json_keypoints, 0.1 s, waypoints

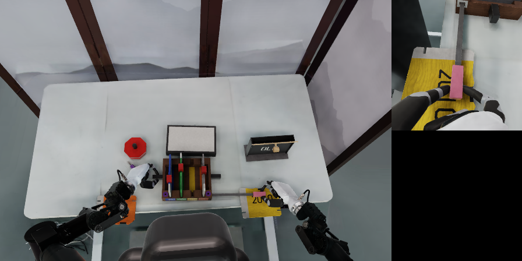R 326 -292 26, -1 72 -69, 99 8 7, 15, tips -29 133 182, -34 166 190, -34 130 137, -57 132 135, -75 133 133. L 395 113 26, 0 -78 -63, 100 0 0, 16, tips 46 131 180, 53 164 188, 48 129 136, 70 131 131, 89 132 128. Camera 1 -12 1275, 43 -2 -90, -1 -100 2
{"right": {"points": [327.3, -378.6, 109.3, 308.6, -293.4, 25.0, 343.8, -290.6, 27.5], "thumb": [-29.0, 133.2, 182.2], "index": [-34.4, 166.0, 190.2], "middle": [-34.3, 130.2, 137.1], "ring": [-57.0, 132.4, 135.2], "little": [-75.4, 132.6, 133.3]}, "left": {"points": [395.0, 205.9, 101.6, 413.2, 112.7, 26.0, 377.3, 112.5, 26.2], "thumb": [46.4, 131.3, 180.5], "index": [52.7, 164.1, 188.0], "middle": [48.0, 129.2, 135.7], "ring": [69.6, 130.5, 131.1], "little": [88.7, 132.3, 128.3]}}

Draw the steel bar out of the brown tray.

{"right": {"points": [327.8, -400.2, 110.1, 315.9, -314.6, 26.1, 337.7, -312.9, 27.6], "thumb": [-29.0, 133.0, 182.3]}, "left": {"points": [395.3, 205.8, 101.5, 405.2, 112.5, 26.1, 385.2, 112.5, 26.1], "thumb": [46.4, 131.2, 180.5], "index": [52.6, 164.0, 188.0]}}
